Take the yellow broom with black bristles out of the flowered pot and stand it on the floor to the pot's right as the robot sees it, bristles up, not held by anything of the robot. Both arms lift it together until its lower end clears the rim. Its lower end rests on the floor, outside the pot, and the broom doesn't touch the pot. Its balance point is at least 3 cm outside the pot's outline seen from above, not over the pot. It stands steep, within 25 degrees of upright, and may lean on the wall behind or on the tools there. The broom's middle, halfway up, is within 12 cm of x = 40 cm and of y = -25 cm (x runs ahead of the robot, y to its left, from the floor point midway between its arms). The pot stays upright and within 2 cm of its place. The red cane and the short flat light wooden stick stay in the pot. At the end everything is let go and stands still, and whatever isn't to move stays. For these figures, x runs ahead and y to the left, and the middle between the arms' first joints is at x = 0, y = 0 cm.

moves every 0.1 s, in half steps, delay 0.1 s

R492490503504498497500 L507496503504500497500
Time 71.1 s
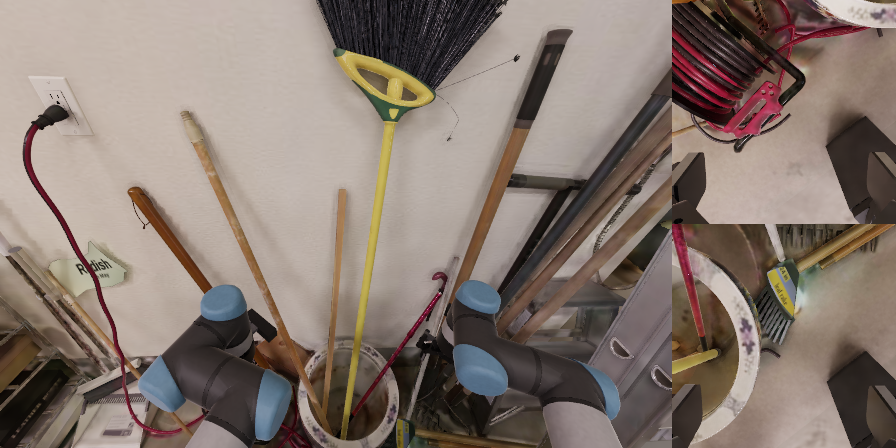C534 R576670332500600500579499438085 L449671324499600498580500440085

R485478504508496497500 L515494505505500494500
R463450509519492491500 L535484514512502484500
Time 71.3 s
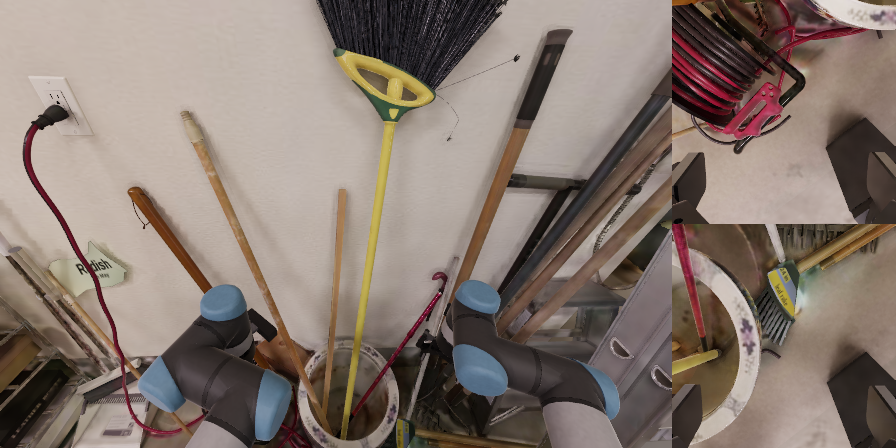C534 R575669332501600501579500439085 L450670324500600499580500440085

R448430513526490488500 L551480519517504479500
R424400520537486482500 L573472528525506470500
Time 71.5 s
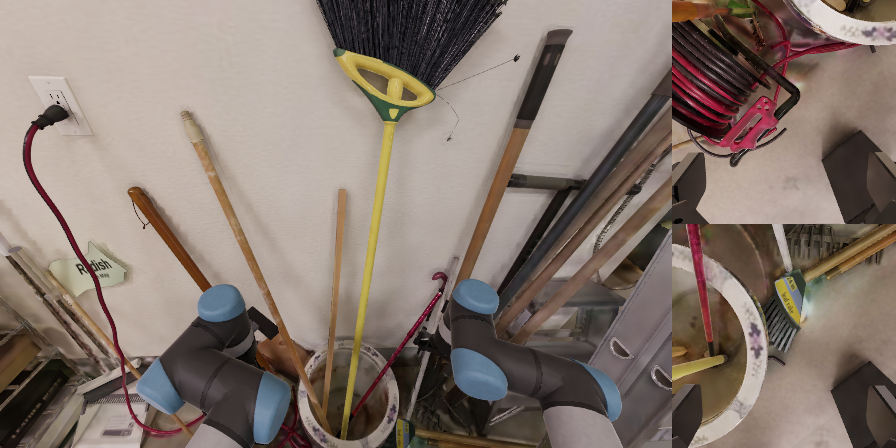C534 R572665333503600507580501441085 L453669326505600503579498439085

R416386524542484482500 L587470532529506467500
R409374530547482480500 L598466537531506462500
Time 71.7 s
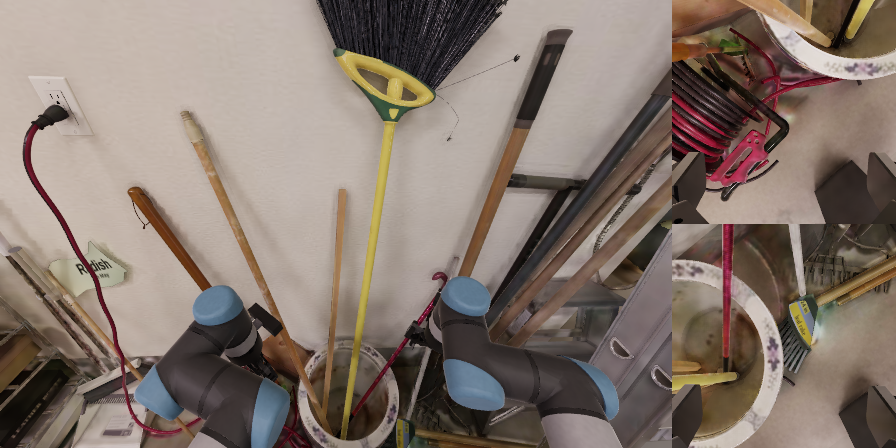C534 R565656335508598518583503444085 L460666329514598511578496438085

R407374534548482478500 L598466540531504462500
R407376538549482476500 L602468541532504460500
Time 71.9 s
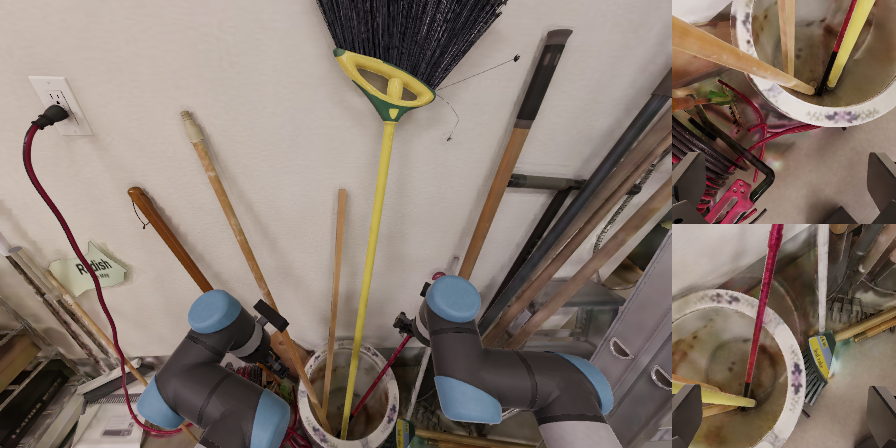C534 R557644338513593533586506450085 L469662333526594521576493436085

R408378541549482476500 L606470543534506461500
R413386548548482478500 L609476545535506459500
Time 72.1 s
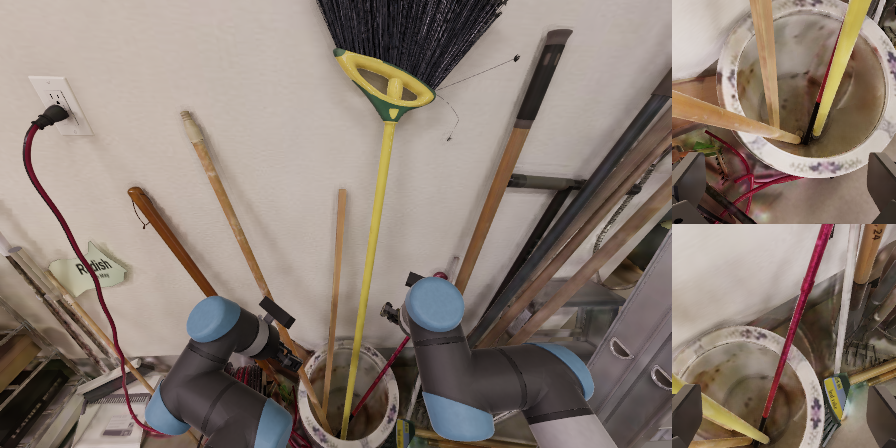C534 R548633341518586548590506456085 L478659337538587530574491434085

R416390551548480478500 L610478547534506461500
R422402558548480478500 L611486550532506460500
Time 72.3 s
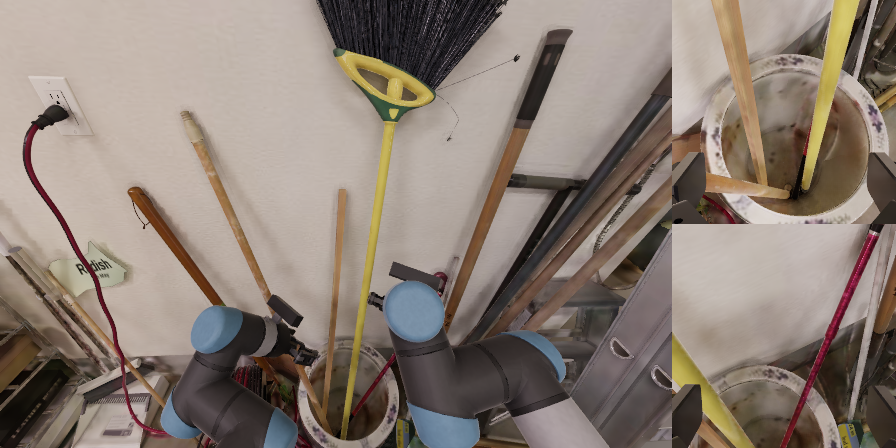C534 R540623345520576562592506462085 L488656341549578539572489431085

R427408561549480476500 L612490553532506460500
R441428565545482479500 L604500551529506463500
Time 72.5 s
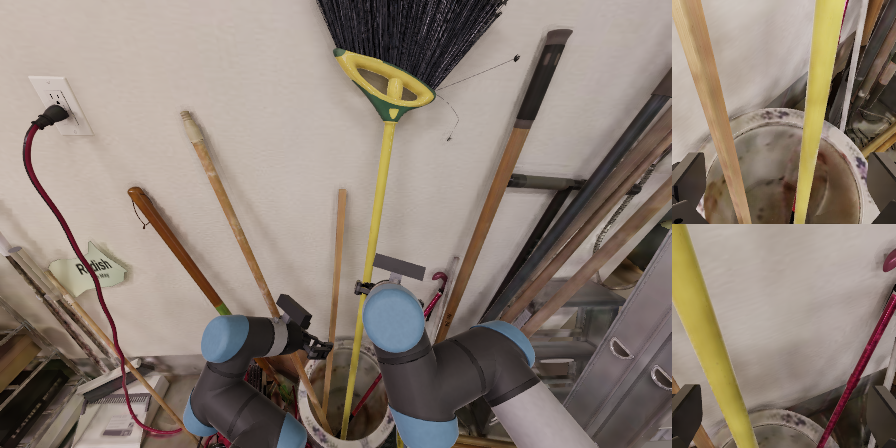C534 R533613351521564574595505469085 L498654346559566546569488429085

R451442566542484480500 L596504550527506466500
R468466558532488484500 L578510541521504474500
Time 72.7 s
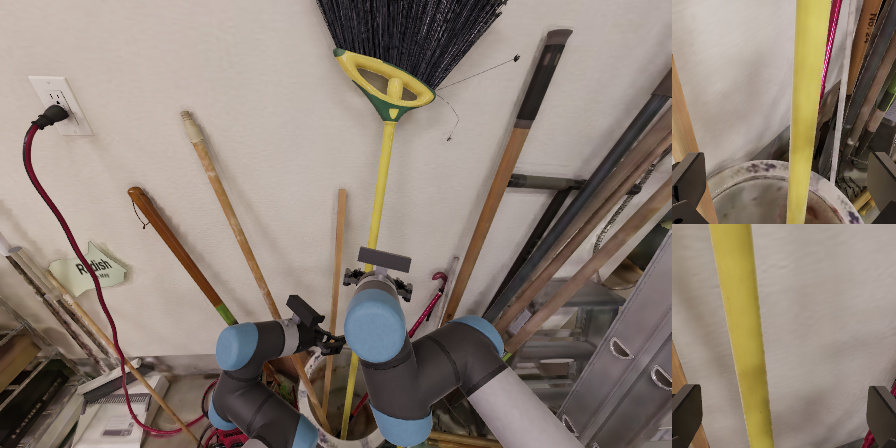C534 R528606357520551583597503475085 L508653351567553551566487426085

R477480549524490487500 L563514534516504481500
R488494530512494493500 L538512518507502490500
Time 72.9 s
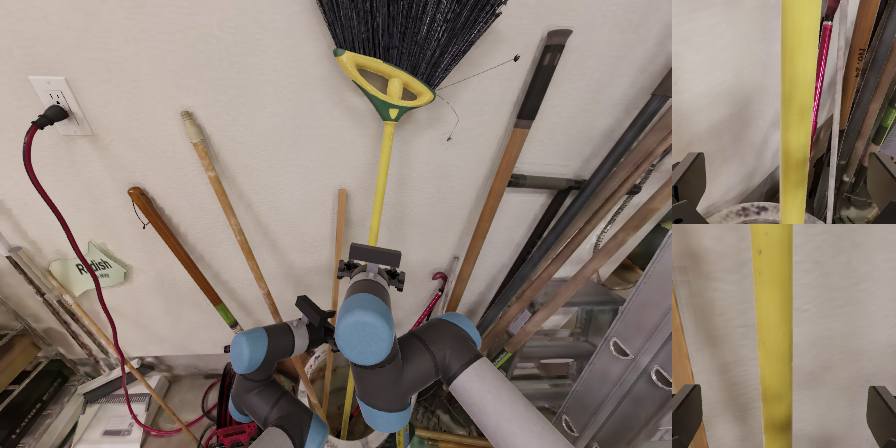C534 R525603362519541589598501479085 L515653355572544554564487424085

R493502519506496496500 L524512511503502495500
R498506508 L508506502
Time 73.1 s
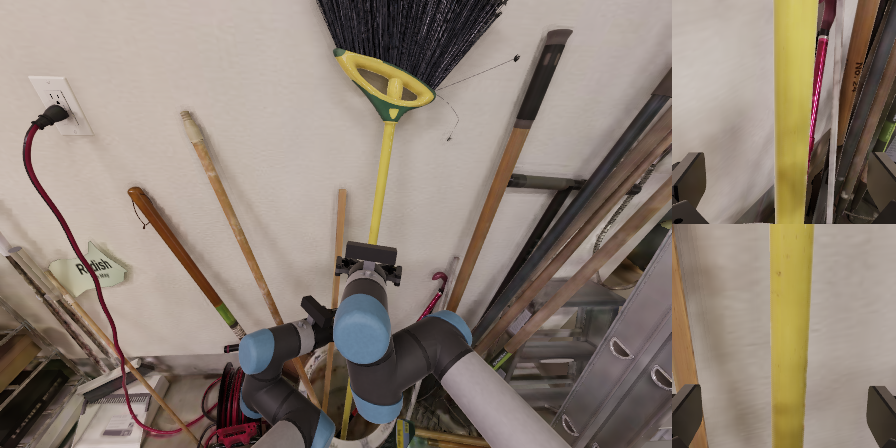C534 R524602365518537591598500481085 L518654357574540554563486424085

R500508504 L504508502
R499506502 L501504498
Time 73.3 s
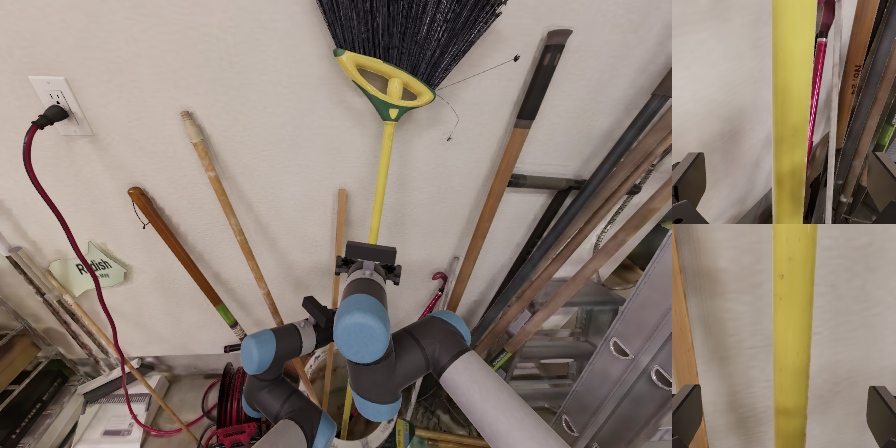C534 R524602365518537591598500481085 L519654357574539554563486424085

R500506500 L501504498
R500504500 L501504498
R500506500 L500504500
R500504500 L500504500
R500504500
R500504500
R500504500
R500504500
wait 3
R508510517500500500460 L518510509501500503460
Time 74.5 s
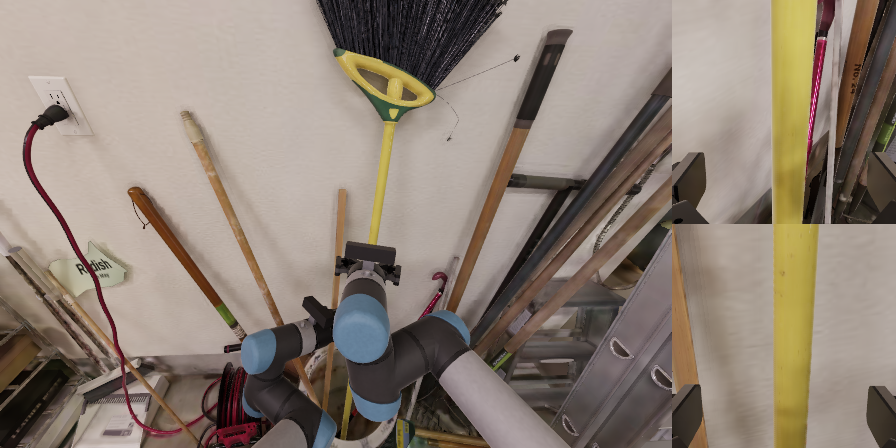C534 R524602365518537591598499481085 L519655357574540554563486423085

R514518535500500500460 L535520519501500503460
R515518538502500501460 L536518522501500503460
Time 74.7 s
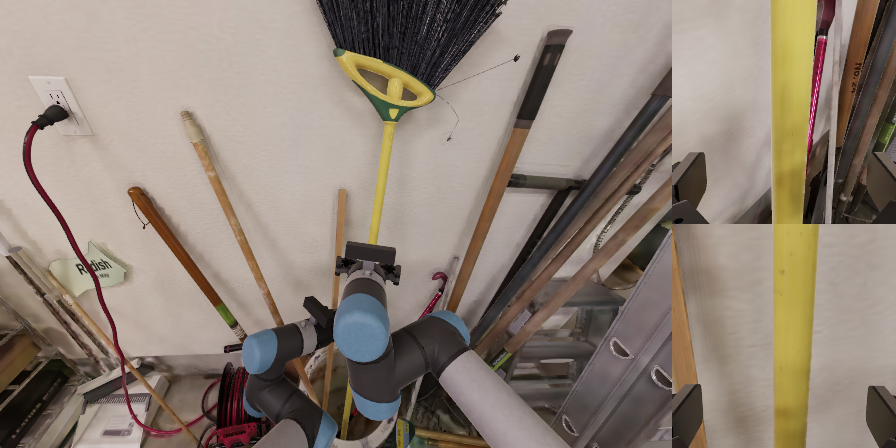C534 R525603367518537591598499481077 L520656358574540554563486423077

R509512528502500501460 L525510516500500500460
R503506512499500502466 L512500508501500498467
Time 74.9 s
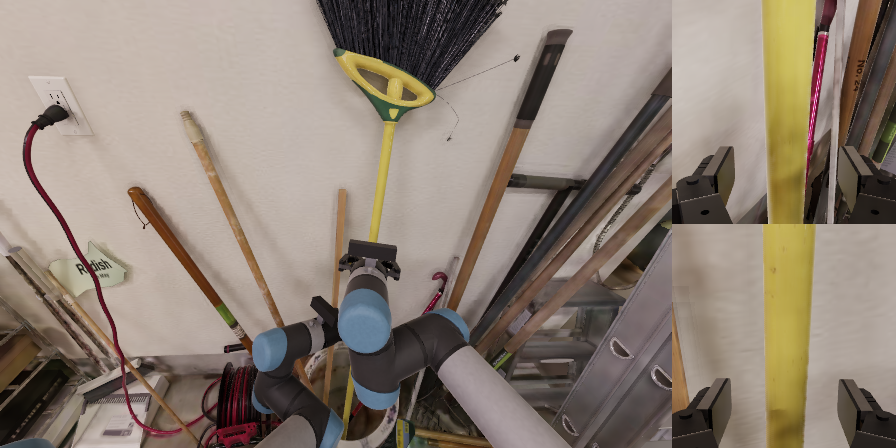C534 R526605370518537591598500481050 L524658360574541554563487423050

R501502507499500502478 L506500505501500498479
R502498501500500500491 L501496503502500501492
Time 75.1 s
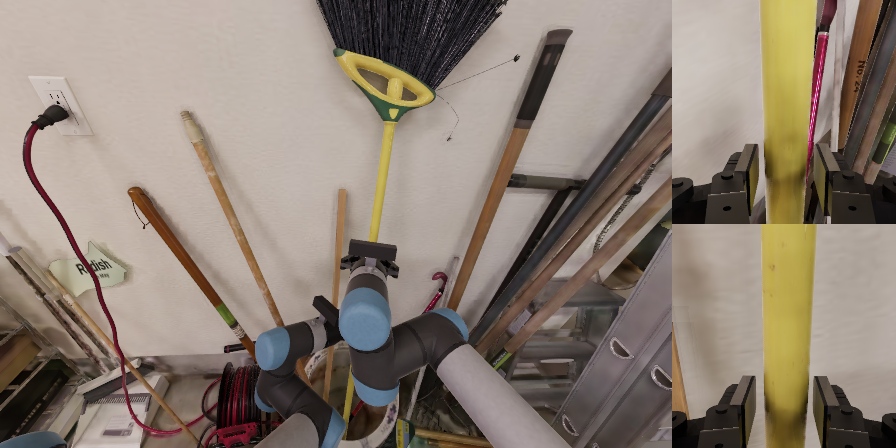C534 R526605371518537591598500481027 L524658360574541554563487423027

hold
hold
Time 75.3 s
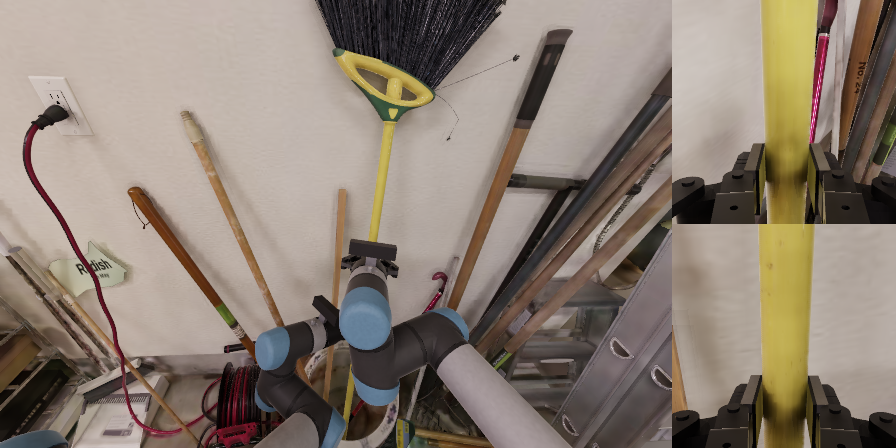C534 R526605372518537591598500481023 L524658361574541554563487423023

hold
hold
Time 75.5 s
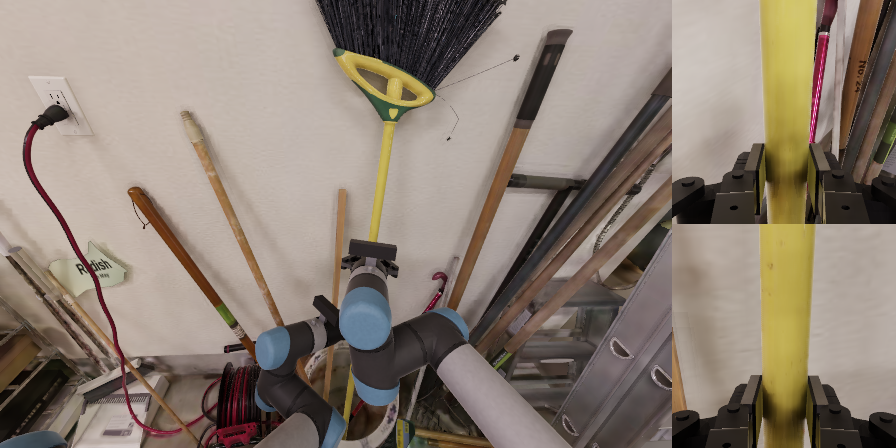C534 R526605372518537591598499481023 L525658361574541554563487423023

R500496500502500501492 L500496500501500498492
R500492500502500501492 L500494500501500498492
R501486498500502500492 L499486497501500498492
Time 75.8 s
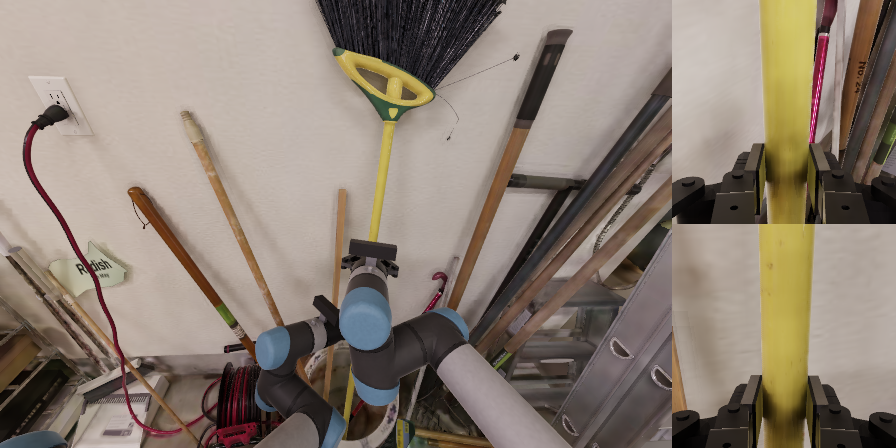C534 R526605372518537591598500481022 L525658361574540554563487423023

R499482497 L499482497
R499456493 L500456496
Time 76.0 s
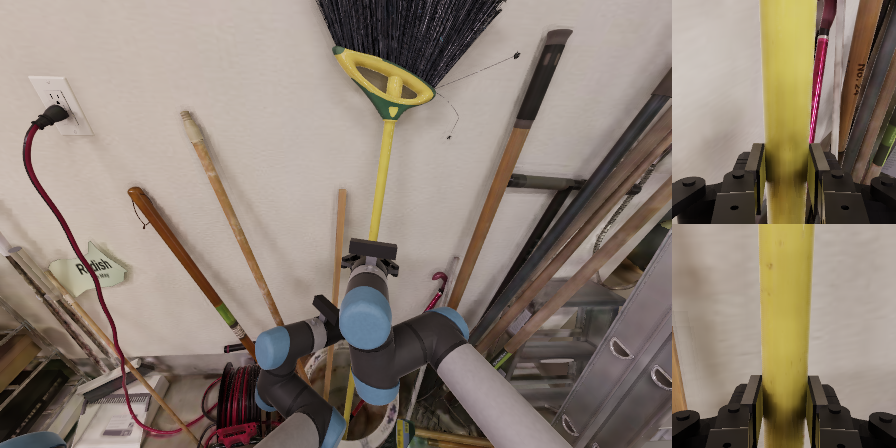C534 R526604371518537591598500481022 L525657361574540554563487423022

R500436491 L501436494
R502400486504500502490 L502400490
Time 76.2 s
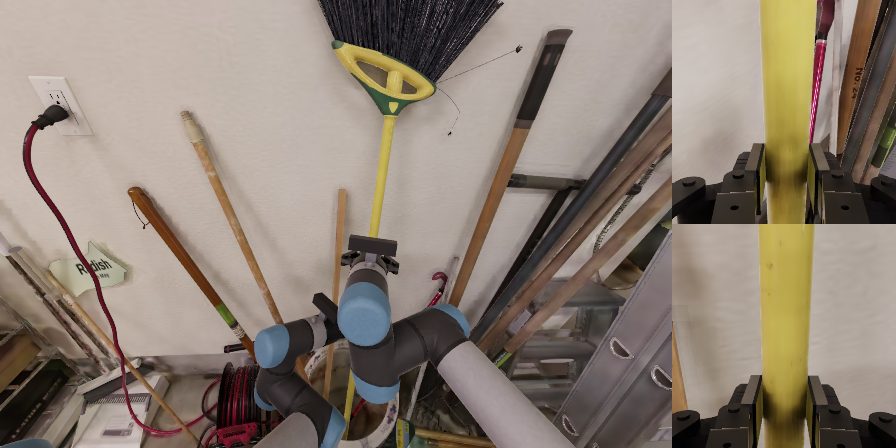C534 R526601371518537591598499480022 L525653360574540554563487423022

R504382482 L504384486503502499490
R510356478504502500490 L509358486
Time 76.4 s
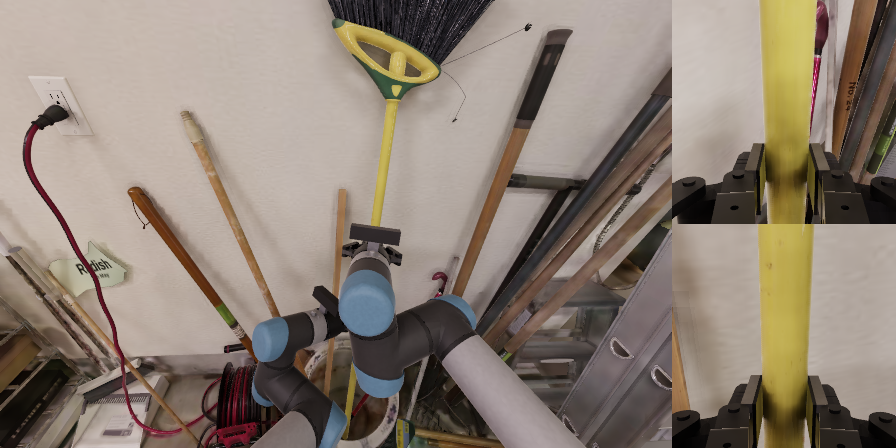C534 R526592370518537591598500480022 L525645359574540554563487423022

R512346479 L512348484505502498490
R518340480 L519340487
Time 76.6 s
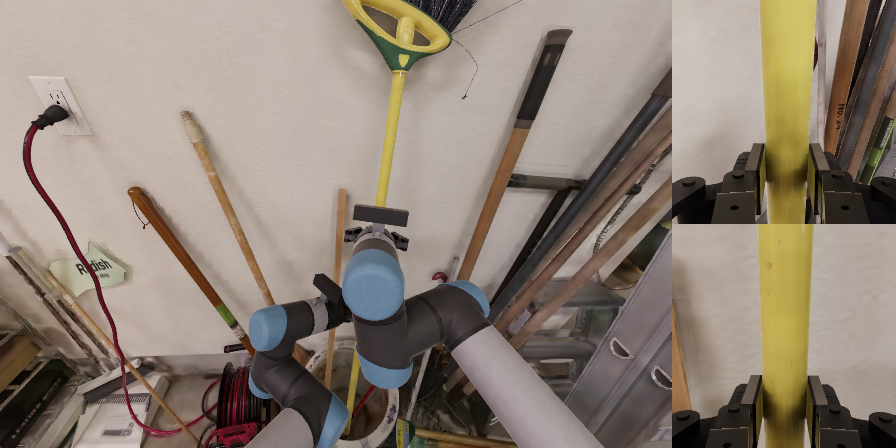C534 R527580368519536591598500480022 L526632358575540554562488423022

R521342483502500501490 L521342488
R529342485 L529344489
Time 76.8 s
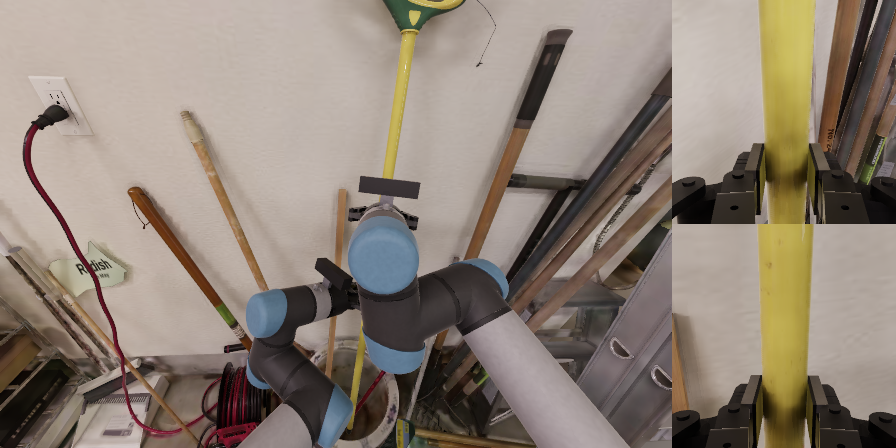C534 R529565367519535592598500479022 L527618357575539554562488422022

R532344489503500499490 L531344490
R536354490 L535354492
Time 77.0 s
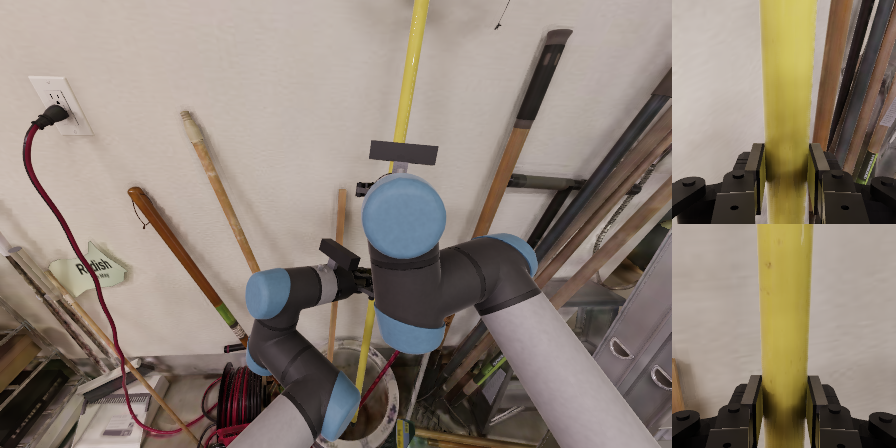C534 R531551366519535592598500479022 L530604356575539554562489422022

R537362493 L536362495
R531394495 L530394497
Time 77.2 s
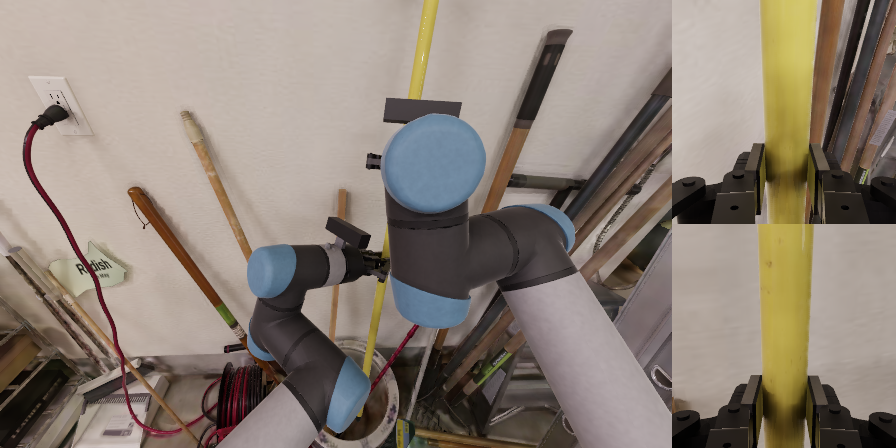C534 R534538365520534592598499479022 L533591356575539554562489422022

R526418497 L525418499
R515456501 L516456499
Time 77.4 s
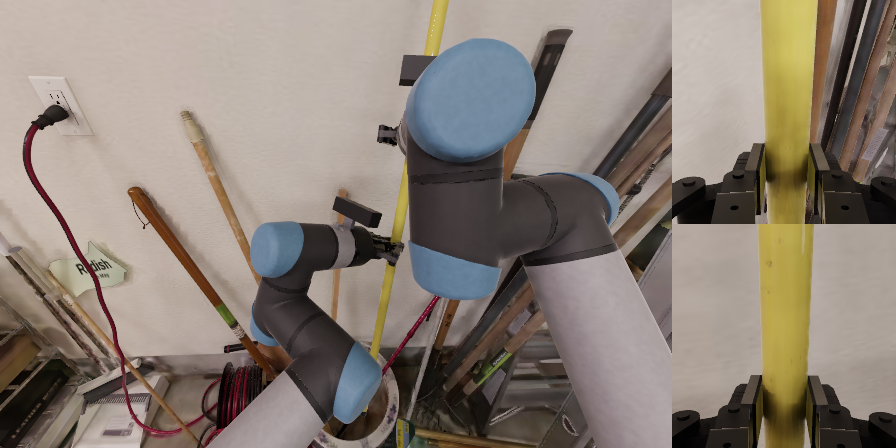C534 R537529364519534592598499479022 L536581355575539554562489422022

R511472501 L511474501
R504492500 L504492500
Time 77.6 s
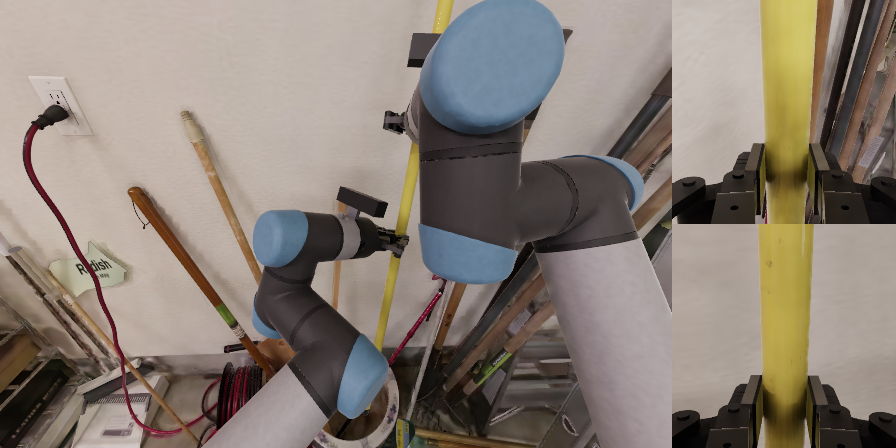C534 R539525365519534592598499479022 L537578355575538554562489422022

R503496499 L502496501
hold
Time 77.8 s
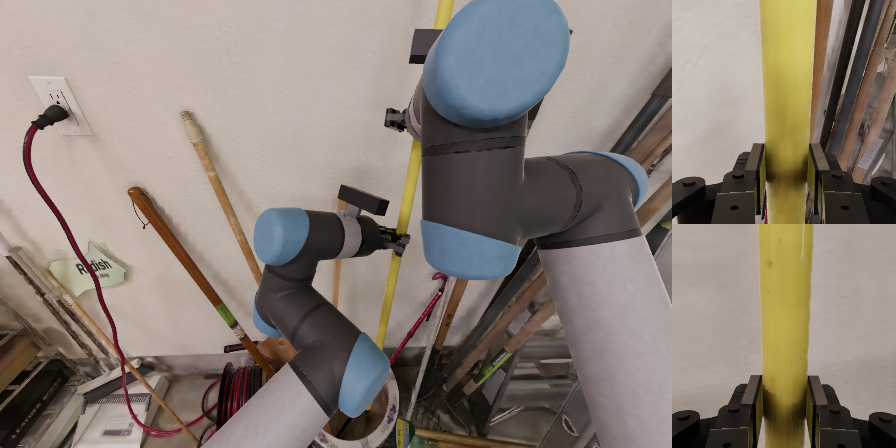C534 R539524365519534592598499479022 L538577355575538554562489422022

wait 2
R511496494 L511498496
R521496492 L521496492
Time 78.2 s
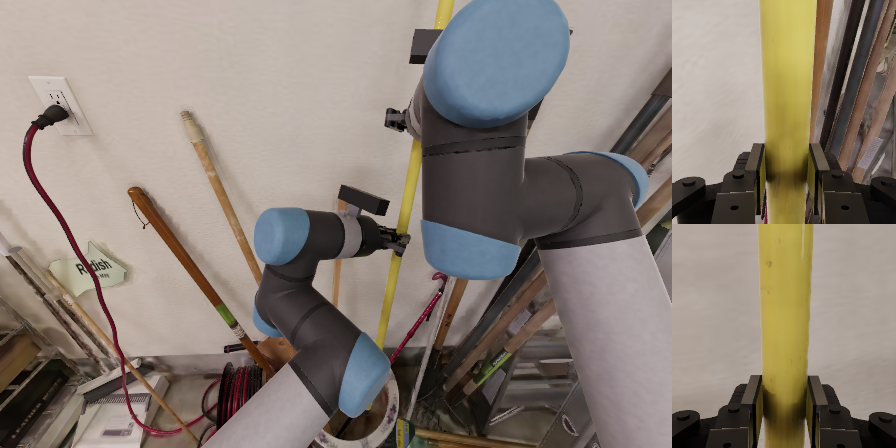C534 R539524365519534592598499479022 L538577355575538554562489422022

R550494484 L549494485
R568492477 L569494480
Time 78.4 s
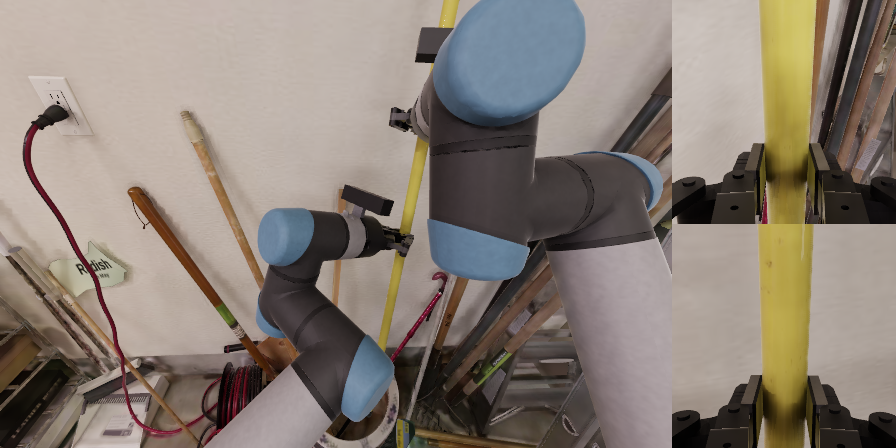C534 R541524364519534592598499480022 L540576354575538554562489422022

R602494466 L603494469
R620496461 L621498464501502498490
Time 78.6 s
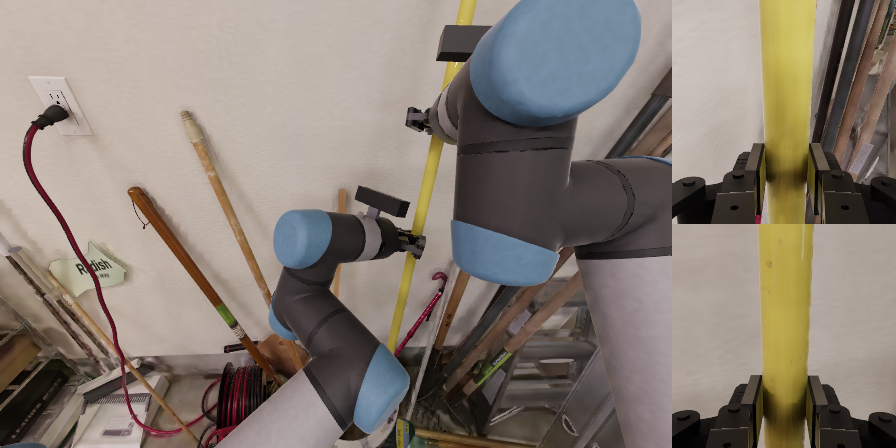C534 R548523362519534592598499480022 L547576352575538554562489422022

R635514462500502500490 L638514461
R634528464498504499490 L637528463
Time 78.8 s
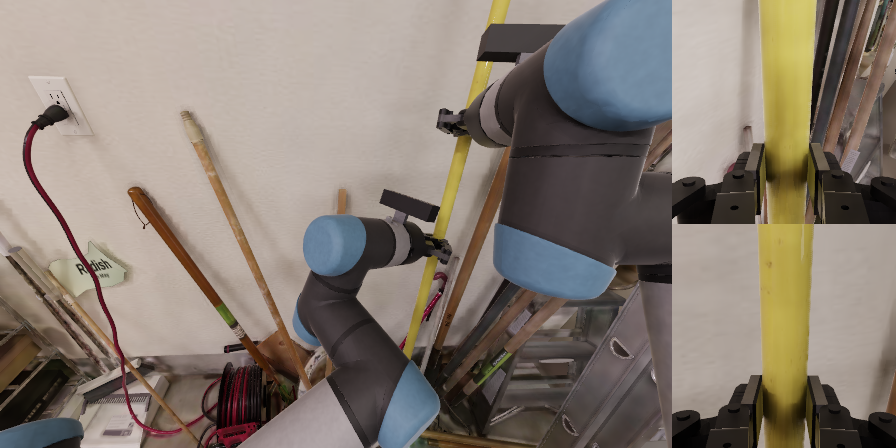C534 R560523359520534592598499479022 L558576349575538554561488422022

R621564473 L625562470498502499490
R607588480496504498490 L611586475496504498490
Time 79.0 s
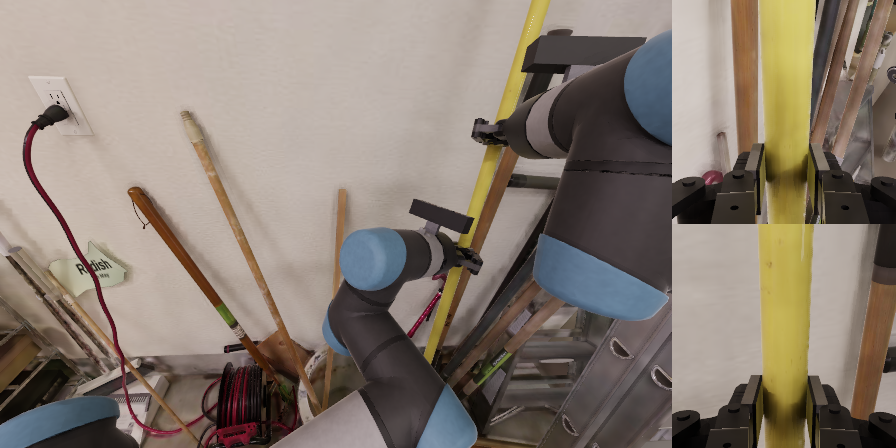C534 R572526356521535591598499478022 L570579346576538553561488422022

R574620493496504498490 L581620487495506497490
R553632501495506496490 L559632492495506496490
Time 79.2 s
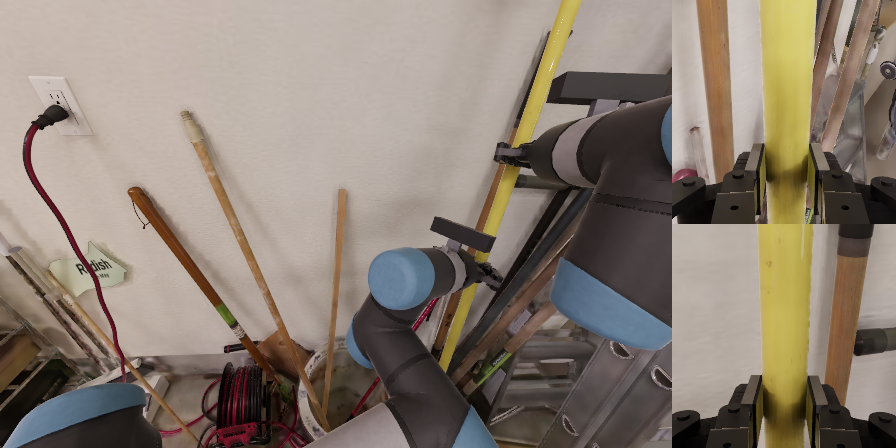C534 R581535354522536591597498477022 L580588344577538552560487421022

R525646507495504496490 L530644501495506497490
R515646509495504496490 L522646501495504497490
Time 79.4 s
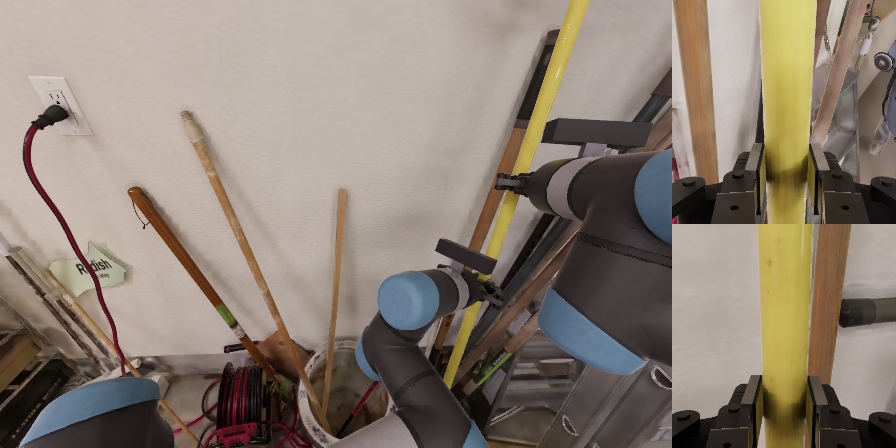C534 R585547354524537590597497475022 L585600343578538550558485420022

R504648511495504497490 L509648504495504497490
R499648513496506498490 L504648506495504496490
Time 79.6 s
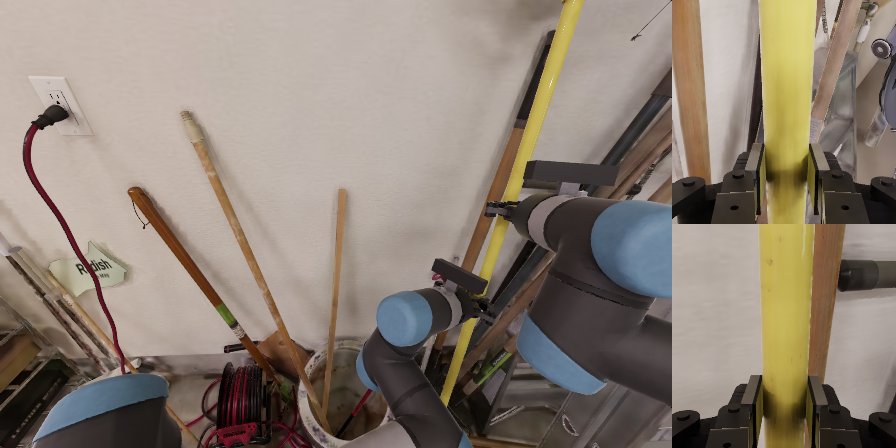C534 R587561355526538589596495474022 L586613343579538548557483419022

R493642510496504498490 L497642505495504496490
R491636509496504498490 L496638505496504498490
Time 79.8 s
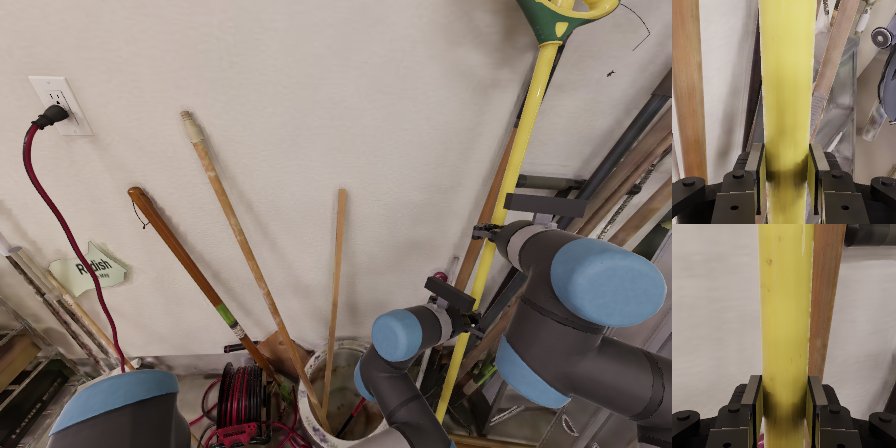C534 R587574357528539588596494472022 L587626344580538546556481419022

R492622507 L494624504496504498490
R492614507496504498490 L494614504
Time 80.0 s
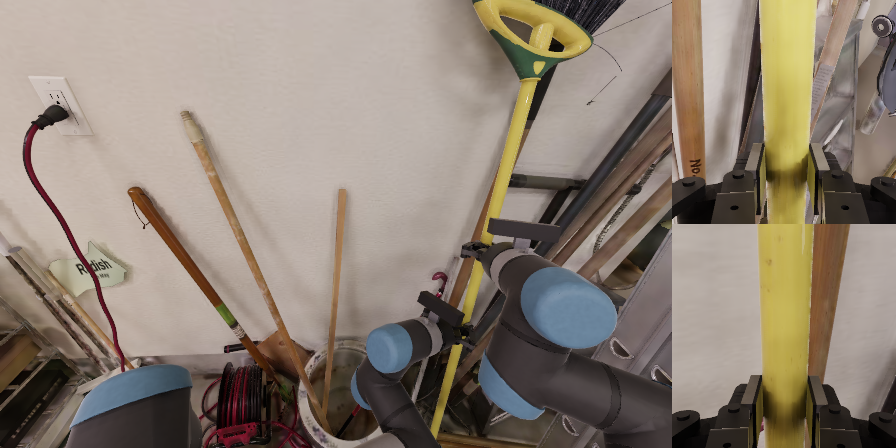C534 R586586357529540587596493472022 L586638344581538545554480418022

R492596507 L494598504496502498490
R491588505499502497490 L495588502
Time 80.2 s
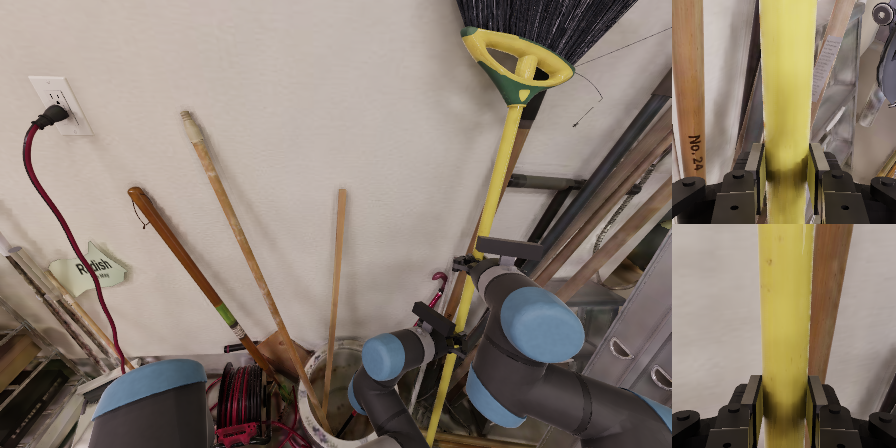C534 R586596358530541586595492471022 L586648344582538544553479418022

R494572504501502498490 L495572502496502498490
R494562504 L496564500
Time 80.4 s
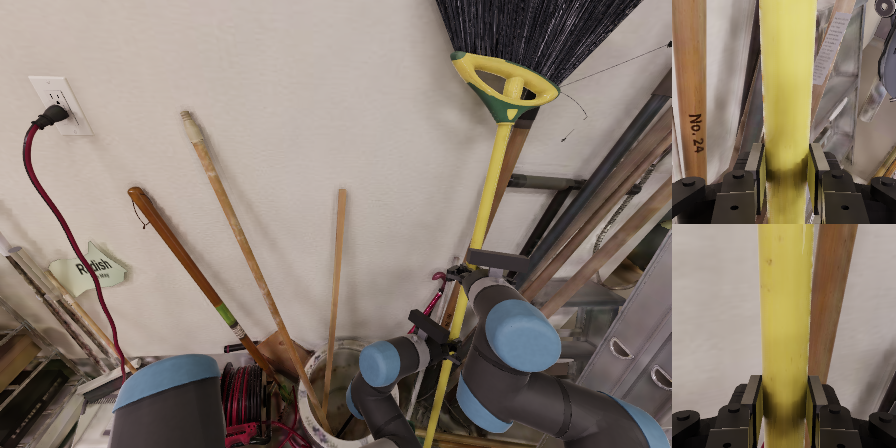C534 R585604359531541586595492470022 L586655344582538543553478418022

R496544503498502499490 L496546503
R496534503 L496536503
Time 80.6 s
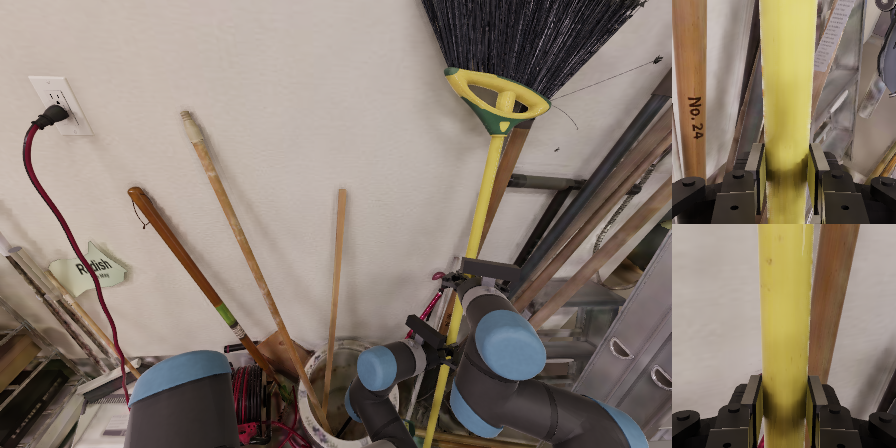C534 R585609359532541586595491469022 L585660344582538542552478418022

R497518501 L497520501
R497512501 L496514500
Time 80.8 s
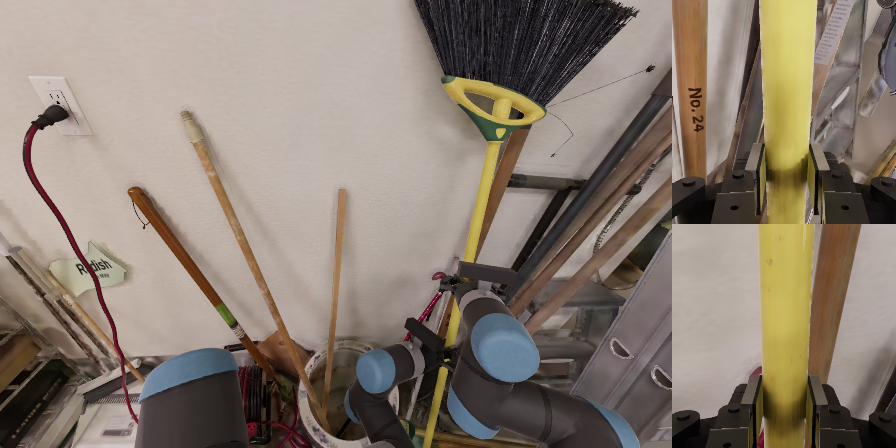C534 R585611359532541585595491469022 L585663345582538542552477418022

R498506499 L497508501
L497506501
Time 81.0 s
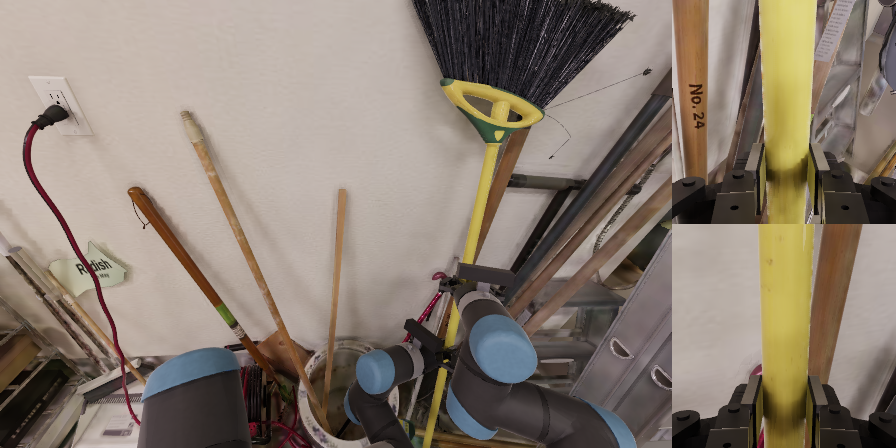C534 R585612359532541585595491469022 L585664344582538542552477418022

L497504501
hold
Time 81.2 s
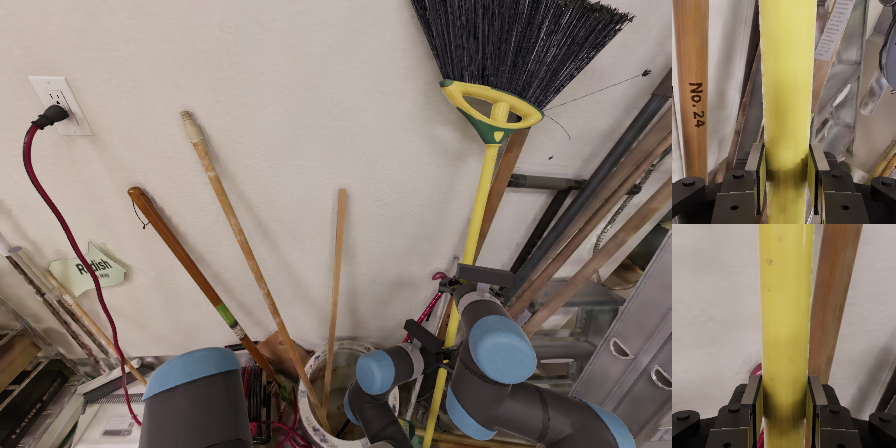C534 R584612359532541585595491469022 L585664344582538542552477418022

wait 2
R500500500500500500528 L497502501500502500528
R500498500500500500528 L499500502500502500528
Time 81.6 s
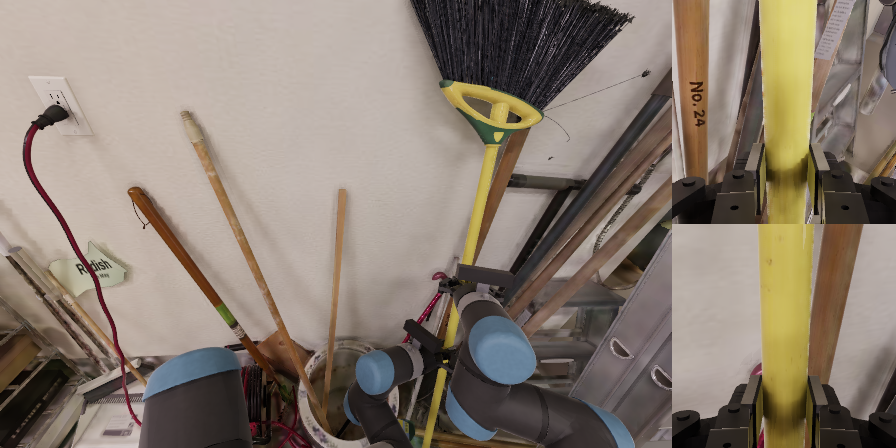C534 R584613359532541585595491469022 L585664344582538542552477418022

R500498500500500500528 L500500500500500500528
R500498500500500500519 L500500500500500500519
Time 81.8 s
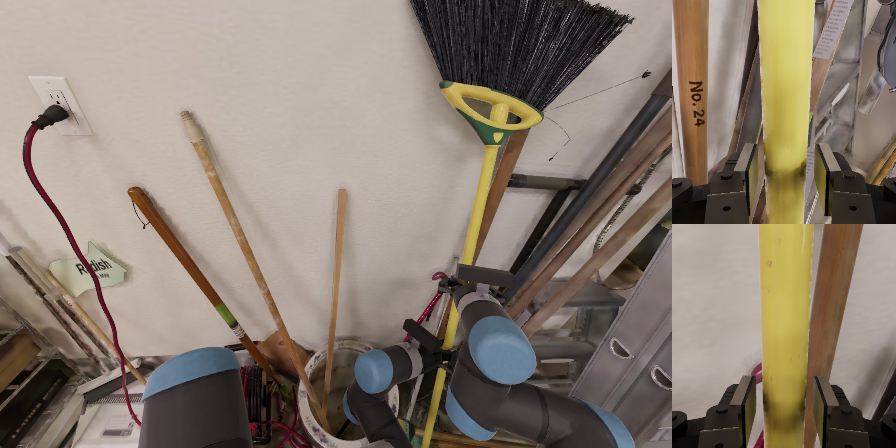C534 R584612359532541585595491469037 L585664345583538541552477417037

R500500500500500500507 L500500500500500500507
hold
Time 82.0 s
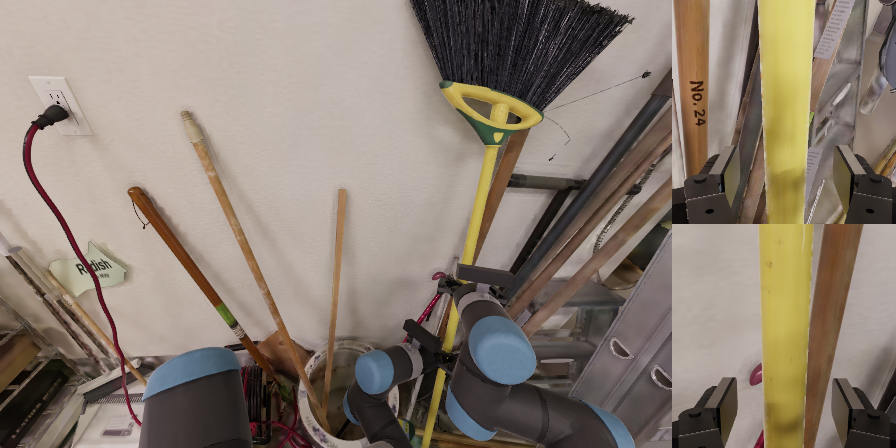C534 R584612359532541585595491469050 L585664345583538542552477418050

hold
hold
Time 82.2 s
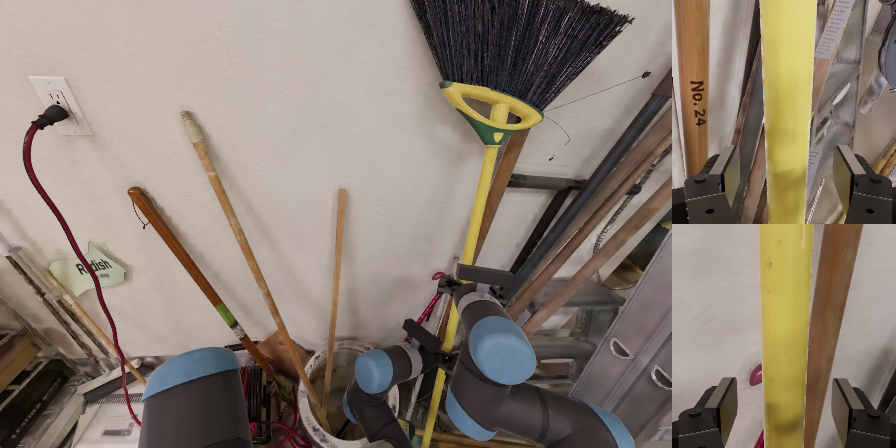C534 R584612359532541585595491469050 L585664345583538542552477418050

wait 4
R497496492497500501535 L494496495500500500535
R494492484495500502535 L486490491499500502535
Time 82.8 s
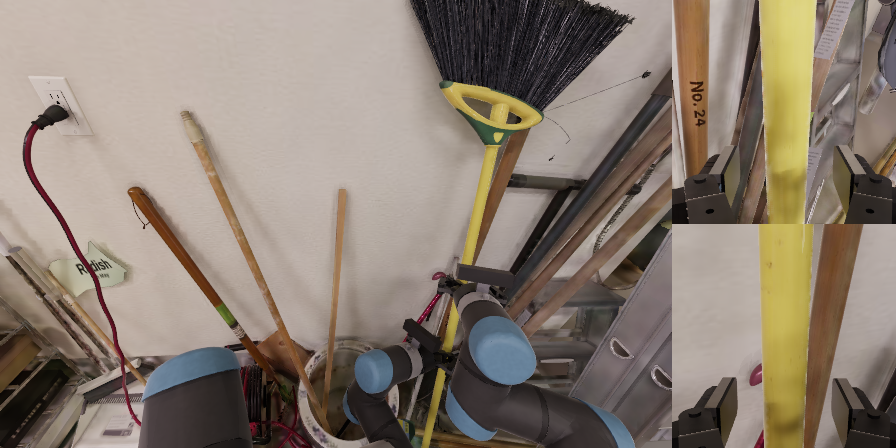C534 R584612359532541585595491469050 L585664345583538542552477418051

R485482462489502506534 L463478480496500503534
R479476446484502506523 L447468473495502506522
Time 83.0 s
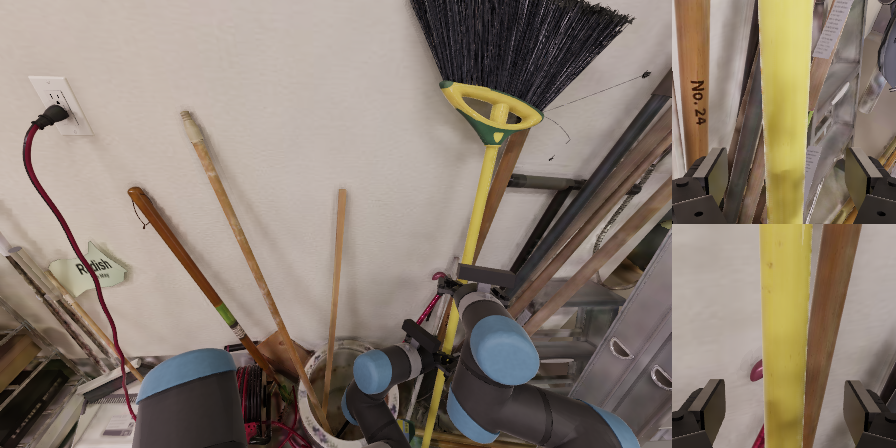C534 R584612357532543584595491469068 L583663344582539541552477418068

R475468431479502508512 L432462466495502506511
R474466428477502507500 L430460465496502509500
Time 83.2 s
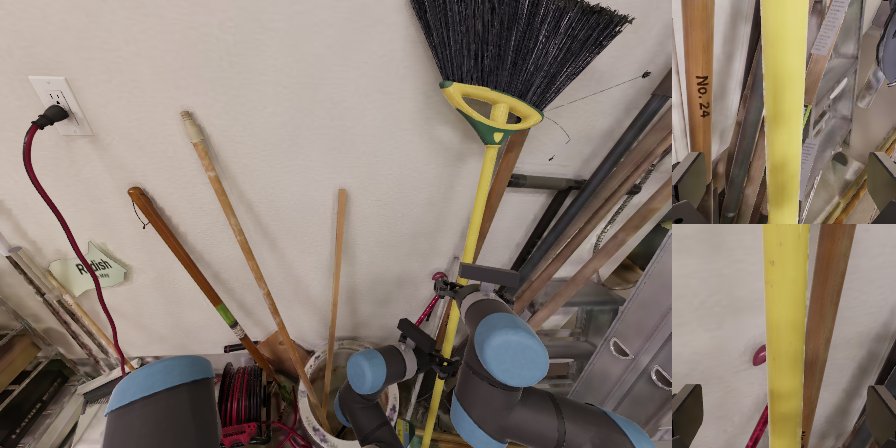C534 R582609352531549582595491469084 L578660341582541540552477418085

R477470441481502507500 L440466472497502507500
R482478454487502505500 L453472478497502505500
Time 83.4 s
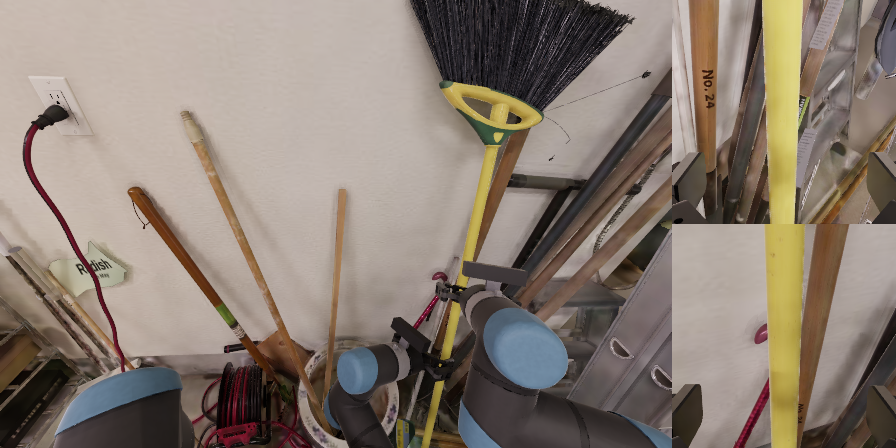C534 R579606346531555578595491469085 L572657338581544539552477418085

R491488476493500501500 L473486487
R494492484 L482494491
